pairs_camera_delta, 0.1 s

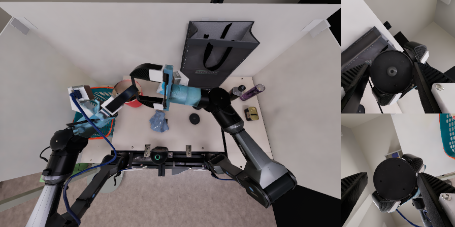R -102 -81 306, -98 -17 3, -8 57 81, 85. L -120 -78 306, 75 -66 7, 33 28 -90, 72. Camera 690, 0 -28 -96

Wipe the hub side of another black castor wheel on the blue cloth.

R: position x=+6 y=-2 z=+3 rotation rx=-0.1 ry=+0.3 rz=+0.0 grip=+1 | L: position x=-6 y=+1 z=-3 rotation rx=+0.1 ry=+0.4 rz=-0.3 grip=-17
